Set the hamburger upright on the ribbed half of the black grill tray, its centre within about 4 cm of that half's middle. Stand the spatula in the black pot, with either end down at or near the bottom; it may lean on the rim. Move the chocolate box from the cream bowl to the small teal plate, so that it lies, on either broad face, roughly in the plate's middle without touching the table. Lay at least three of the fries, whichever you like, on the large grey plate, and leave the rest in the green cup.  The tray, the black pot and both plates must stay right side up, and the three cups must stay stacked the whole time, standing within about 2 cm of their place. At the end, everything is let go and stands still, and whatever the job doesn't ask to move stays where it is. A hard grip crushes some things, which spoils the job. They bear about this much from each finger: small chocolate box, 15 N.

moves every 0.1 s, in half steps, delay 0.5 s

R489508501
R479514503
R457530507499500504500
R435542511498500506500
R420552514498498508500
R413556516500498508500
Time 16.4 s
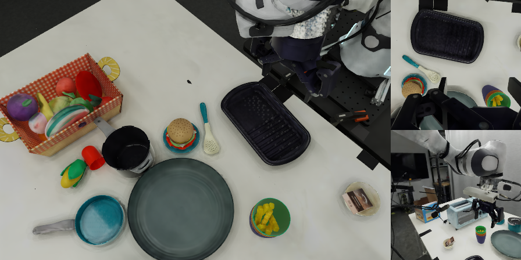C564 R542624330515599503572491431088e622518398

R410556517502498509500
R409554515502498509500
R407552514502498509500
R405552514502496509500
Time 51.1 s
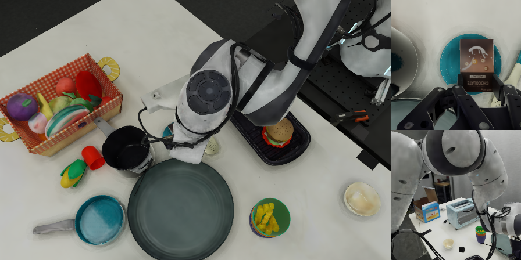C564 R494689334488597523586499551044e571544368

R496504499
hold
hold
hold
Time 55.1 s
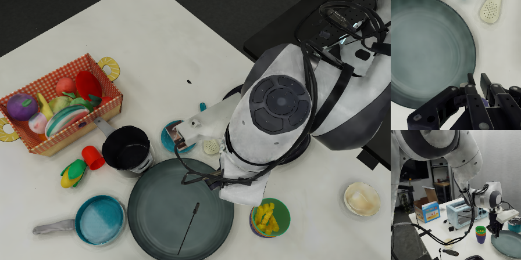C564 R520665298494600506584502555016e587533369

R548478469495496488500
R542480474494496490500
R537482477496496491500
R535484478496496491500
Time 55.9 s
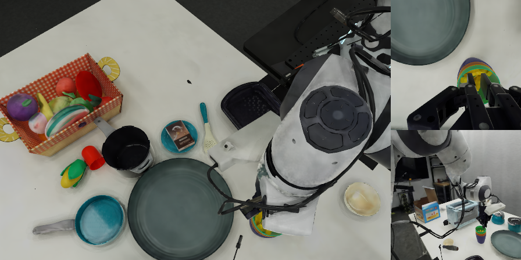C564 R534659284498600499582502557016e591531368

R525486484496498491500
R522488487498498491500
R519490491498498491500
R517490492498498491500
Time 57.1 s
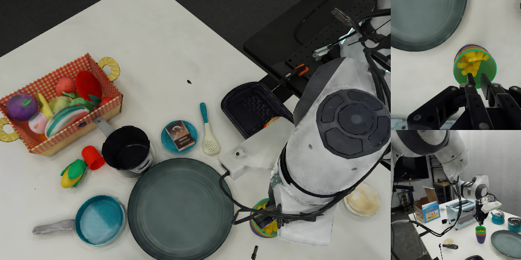C564 R539657280502600496582501558016e593530368

hold
R498502499500508500506
R498504499500516500506
R496508499500532500500
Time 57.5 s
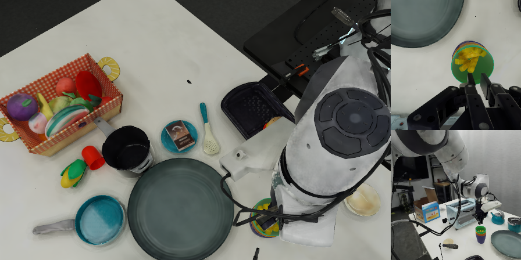C564 R540656279503600496581499558016e593530368

R494512498499544502500
R492514498498552501500
R493518496497556503500
R493520494497558503500
R495524495497560503500
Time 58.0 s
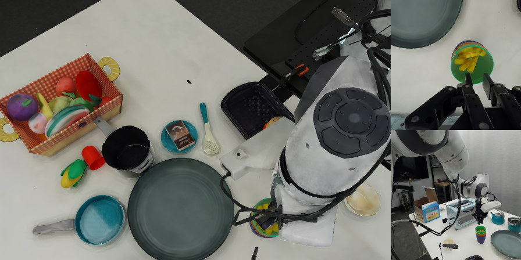C564 R540656279504600496584499554022e593530368

R497526495497560503500
R495526495497560503500
R495526495497560503500
R495526495497560503500
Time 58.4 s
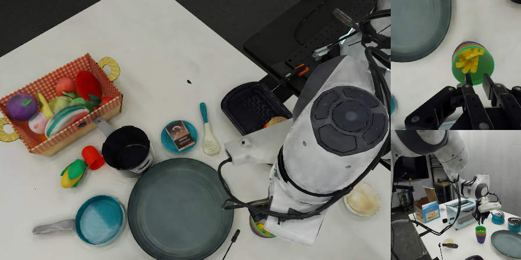C564 R539657279503600496595498532022e593530368

R495526495497560503500
R495526497497560503500
R495526497497560505500
R495526497497558505500
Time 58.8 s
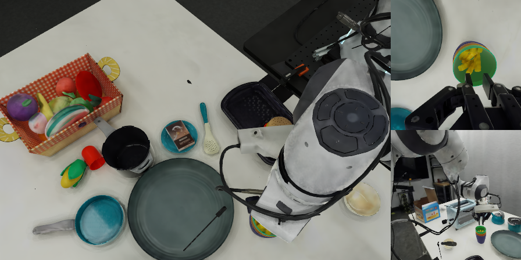C564 R538658279502600495600499503022e593531367

R495528497497558505500
R495528497497558505500
R494528498498558506500
R494526498499558504500
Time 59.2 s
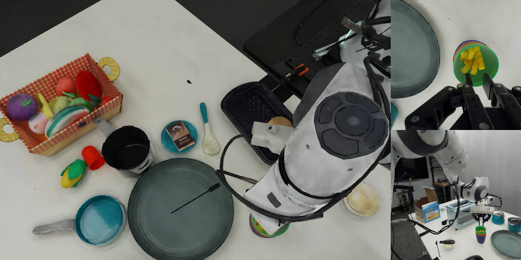C564 R537660279500600494597499475022e594531365

R494526498498556506500
R492526498498556506500
R492524498498544506500
R492522500500534506500
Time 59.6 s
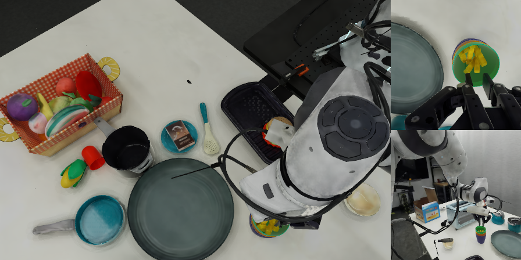C564 R537661278498600494586498448022e594531364

R492520500500522506500
R492516500500512506500
R492516500500506506500
R492516500500504506500
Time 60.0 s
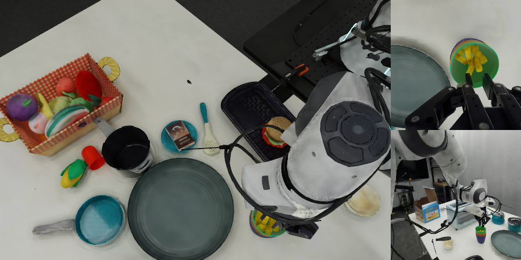C564 R537663278497600494569498428022e595532363

R492514500500504506500
R494514500500502506500
R498510501
R499506502
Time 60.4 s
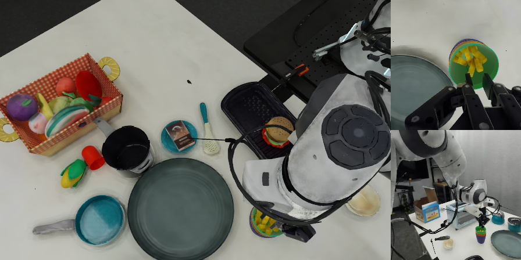C564 R537664278496600494563498422022e595532362

hold
hold
R499496502
R501496502
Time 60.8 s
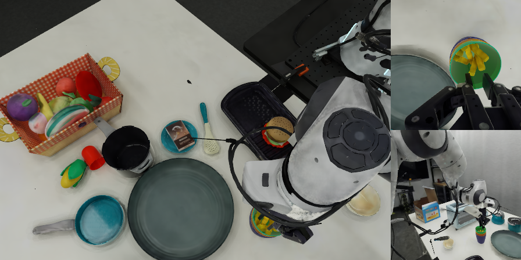C564 R536665278494600494562499421022e595533361

R501496502
R501496502
R501496502
R501496502
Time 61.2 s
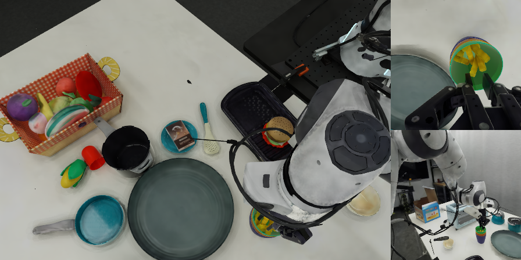C564 R536666278493600494562500421022e595533360

R501496502
R501508502
R500518500500498500500
R500530500500496500500
R499536498
R495540497
R493538494500496500500
R494536492
R494532492
R492528492
R492526492
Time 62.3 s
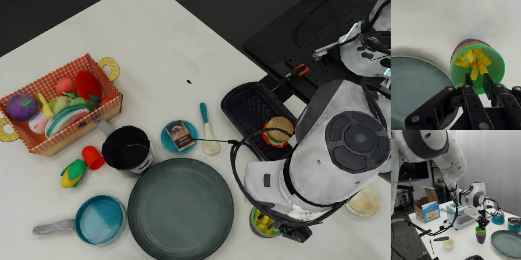C564 R537669278493600494562500422022e594534360

R492520492
R492516492
R492514492
R492512492
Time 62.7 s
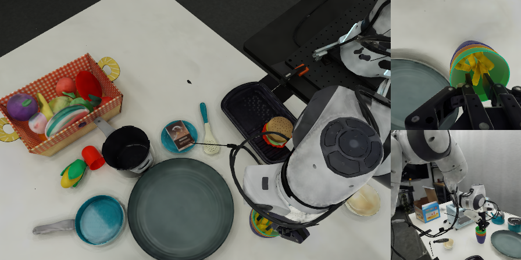C564 R537672278493600494563500422022e593535359

R490512489503496497489
R490510489503496495489
R489508489506498493492
R490506491506498491500
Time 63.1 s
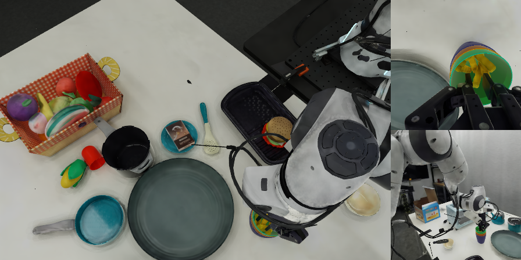C564 R536673279493600494563500422022e592536358

R492504492506500491500
R493502494504500493500
R495502495502500494500
R499502498502500494500
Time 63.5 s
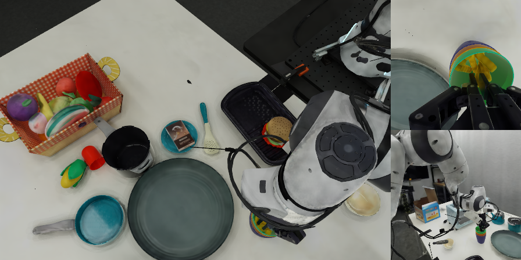C564 R536674278493600495564500423011e592536357

R499502498502500494500
R499502498502500494500
R501500496
R503500495
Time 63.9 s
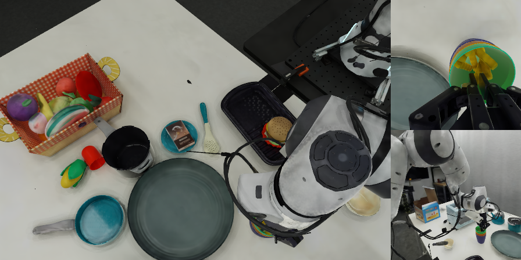C564 R535674277494600496564501423011e591537356

R503500495
R505500497
hold
hold
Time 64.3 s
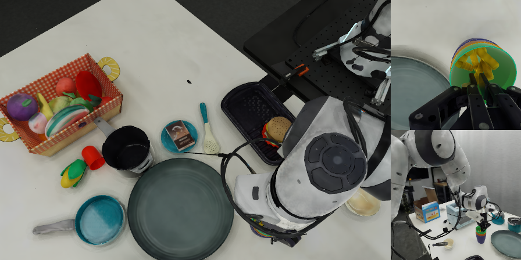C564 R534675278496600498564501423011e590538356

hold
hold
R499500502500500500488
R499500502500500500488
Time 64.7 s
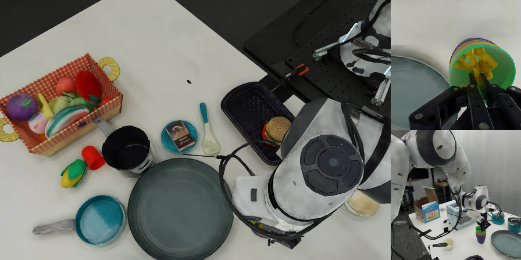C564 R535675277497600497564500423011e590538356

R499500502500500500490
R501500502500500500490
R502500501500500500490
hold
hold
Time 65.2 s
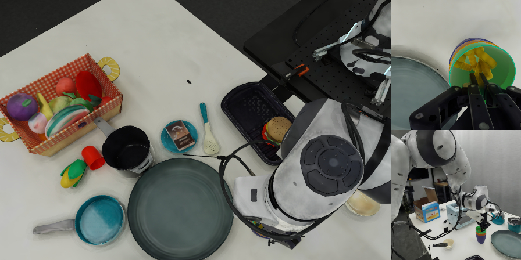C564 R535675277497600497564500423009e590538356

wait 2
R505498505
R508494508
R508486508
R510476509
R508454508
R508436508
R508416510
R507404512
R508404515503500497490
R512408516505500495490
R509426513505500495490
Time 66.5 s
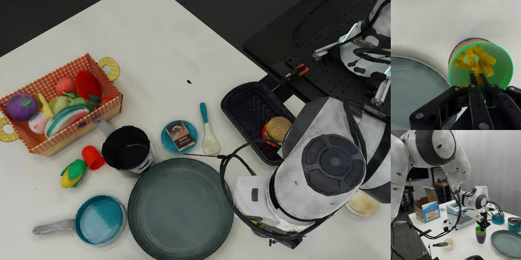C564 R535672277497600497564500423009e591537357

R506444510503500495490
R502468507
R499484504
R497492503
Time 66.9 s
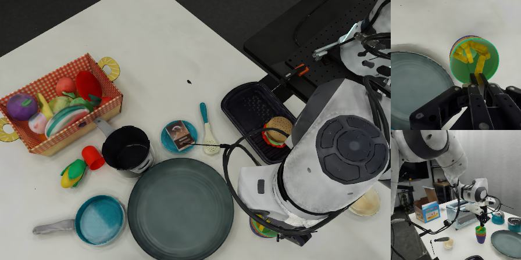C564 R536659277499600498564500423009e595533361

R498492501
R498492499
R498492499
R498492499
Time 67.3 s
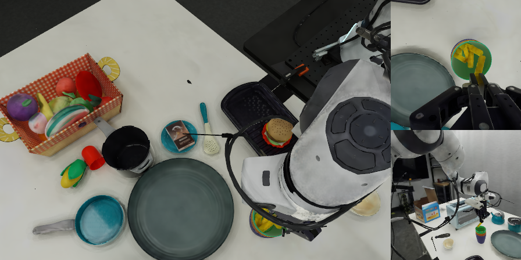C564 R537653278501600500564499423009e597530364

R498494501
R499496502
hold
hold
hold
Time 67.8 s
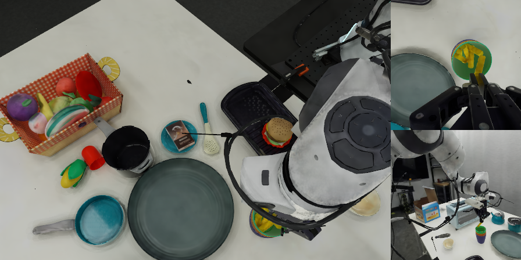C564 R537653278501600500564499423009e597530364

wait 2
R488502505
R475502508
R446504515
R425506517
R408508519501500496490
R402514519502500492490
R400518519503498482490
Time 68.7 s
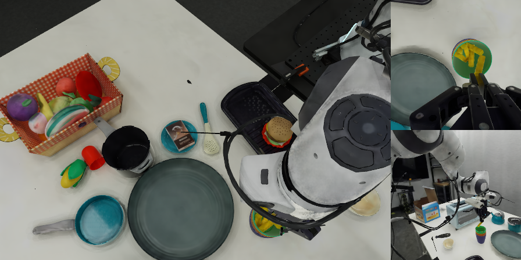C564 R536652279501600500564499423009e596530365

R402520519503498474490
R400520519504498470490
R397520520503500468490
R403538515503500468490
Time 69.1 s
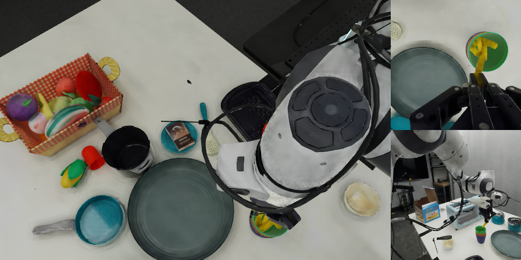C564 R526651284502600500563499423009e593532365

R408558510504500470490
R424584504504498476490
R436602497503498482490
R447612496502498484490
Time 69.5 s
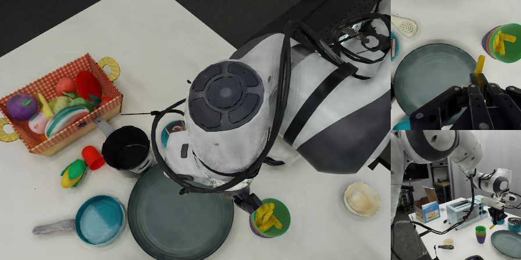C564 R513651290517599502563491423009e584538363

R451612497504500486490
R453604498503500490490
R455592498502500492490
R459578497
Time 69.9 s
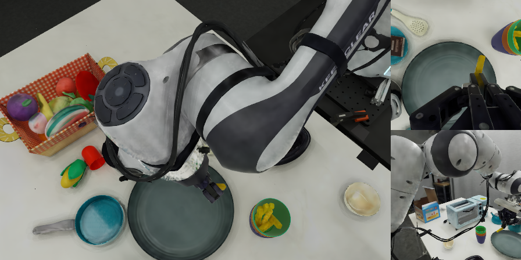C564 R503658294530595503561483423009e572549361

R468556496
R472548497
R476542496
R478542498
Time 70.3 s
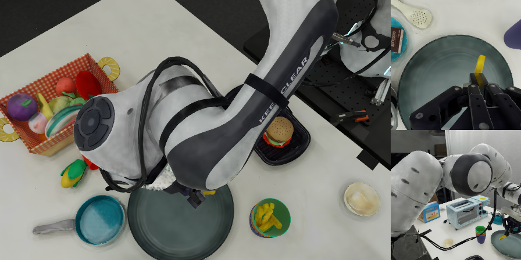C564 R499671295537593503560479423009e565560358

R479542501
R479542501
R481538501
R483536502
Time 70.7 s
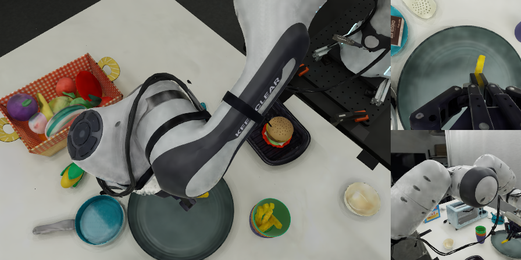C564 R496677295538592503560478423009e561567357

R487536503
R487536501
R489532501
R487528501
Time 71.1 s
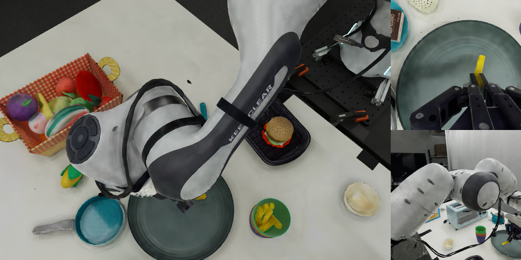C564 R495680295538592503560478423009e560570356

R487524501
R487522501
R489522501
R489522501
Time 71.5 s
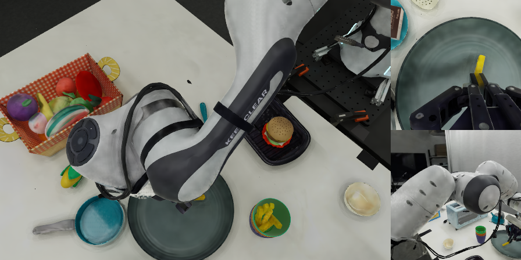C564 R495682295539592503560477423009e559571356

R491522502
R492516500
R494510498
R497502497
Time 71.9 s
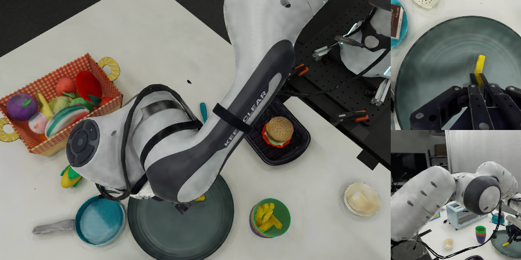C564 R494683295539592503560477423009e559572356

hold
hold
hold
hold
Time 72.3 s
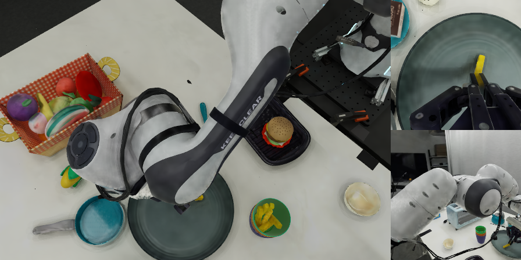C564 R493685295538592504560478423009e559574355

hold
hold
hold
hold
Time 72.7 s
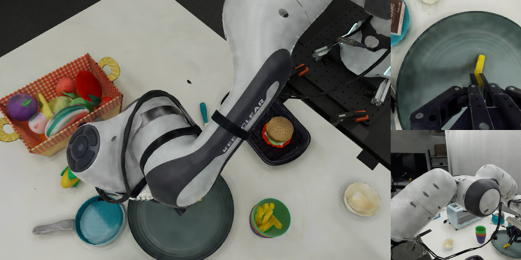C564 R493685295538593504560479423009e559574355

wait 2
R499502502500502500517
R499502502500502500517
R499502502500502500516
R504498501501500498508
R504492501
R504490499
R504490499
R504490499
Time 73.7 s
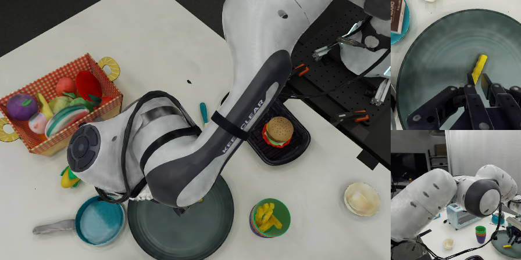C564 R492686295537593504560479423026e559575355

R504490499
R504490499
R504490499
R500480500
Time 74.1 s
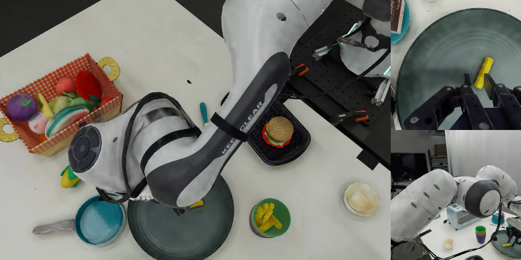C564 R493687295537593504560479423026e559575355

R494470500
R492446498500502500474
R495426497499502502474
R512416495501502504477
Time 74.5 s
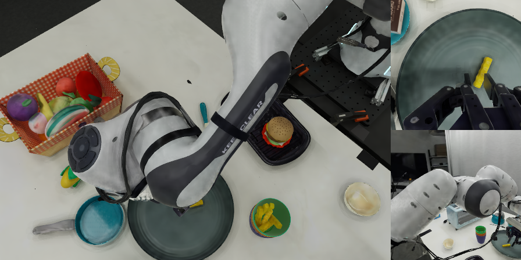C564 R493686295537593504560479423026e559575355

R531414492500502506487
R552418493502502509500
R565424497504502509500
R575432497503502513500
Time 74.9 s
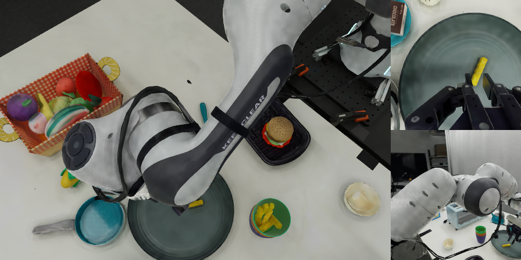C564 R492680295537593504560479423013e560572355

R579438499502502515500
R587454501502502517500
R593464500503502519500
R599480502503502521500
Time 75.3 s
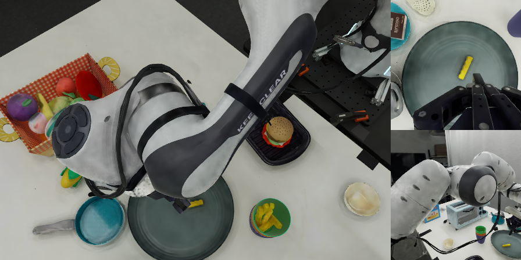C564 R496666292535594503560480422000e564562357

R601492502504502524500
R602500505504502524500
R600504504504502524500
R598504504501502525500
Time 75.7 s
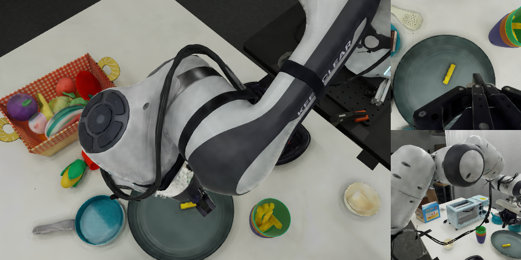C564 R506656288530595503560483422000e573550358

R595504503501502525500
R590504504501502525500
R580502503502500523500
R565502505501500521500
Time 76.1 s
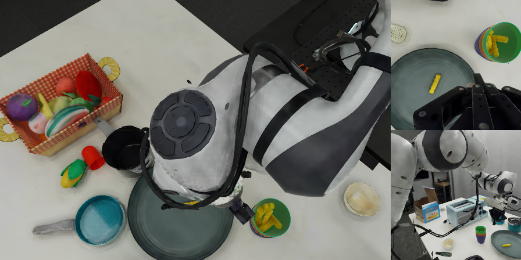C564 R521655285522597503559489420000e584540360

R544514508500500516500
R525522509499500512500
R512528509499500510500
R506530508499498510500
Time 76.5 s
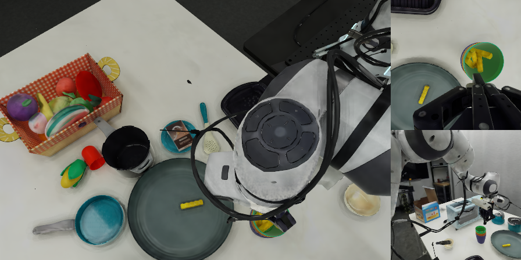C564 R535655282514599504559495419000e592533362

R503526505499498510500
R502520501500498508500
R500520500500498508500
R496522499498498508500
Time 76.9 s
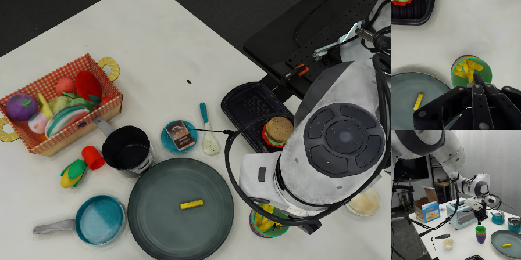C564 R542657283510599504558497419000e596531363

R496526499498496508500
R494524498498496506500
R495520497500496506500
R493516496500496506500
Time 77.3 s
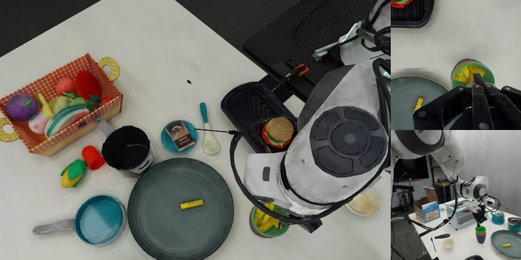C564 R543660283509600504558498419000e597531363

R491514494500496506500
R491514494498498506500
R491514494498498506500
R493512496
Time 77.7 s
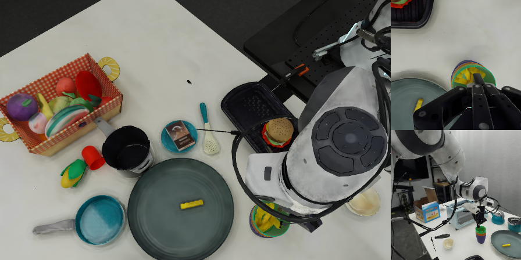C564 R544661284508600504558498419000e597531363

R496510499
R498504499
hold
R498498501
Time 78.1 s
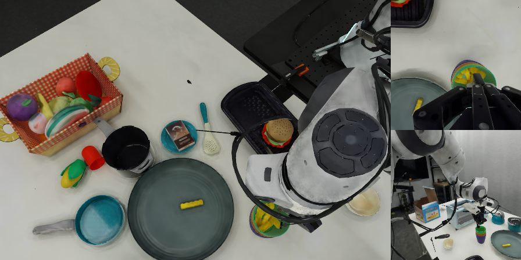C564 R543662283507600503559499419000e596531363

R497498503
R499498502
hold
hold
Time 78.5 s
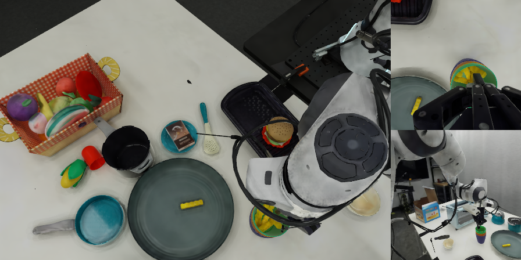C564 R543664283506600503559499419000e596532362

hold
hold
hold
hold
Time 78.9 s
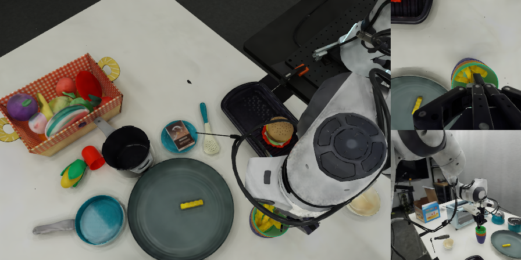C564 R543664283506600503559499419000e596532362

R501510502
R504522501
R504538501
R504552501
R502554501
R501552498502498501500
R496536499502486501500
R494524498500472500500
R490512499500458500500
R489508501498450499500
